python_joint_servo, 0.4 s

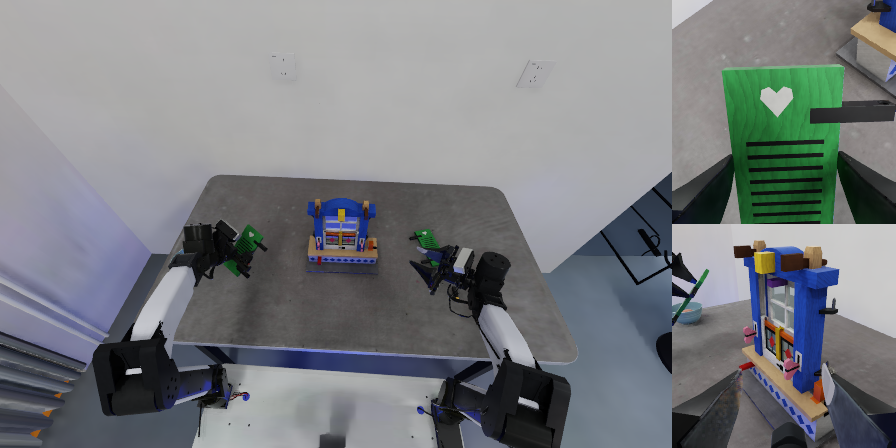R joints -13 70 37 18 -70 -15, 326 -214 243, 54 83 -13, 84 -55 -3, 49. L joints 9 74 53 -23 22 40, 371 296 183, 70 -26 -66, -54 -80 -25, 64. Camera -105 -5 890, 64 3 -77, 5 -100 1
right.servo_j([-0.235, 1.224, 0.652, 0.311, -1.225, -0.255])
right.gripper.move(0.049)
left.servo_j([0.151, 1.290, 0.931, -0.394, 0.386, 0.701])
left.gripper.move(0.064)

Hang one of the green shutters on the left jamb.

left.servo_j([-0.076, 1.305, 0.786, 0.136, 0.136, 0.304])
left.gripper.move(0.023)
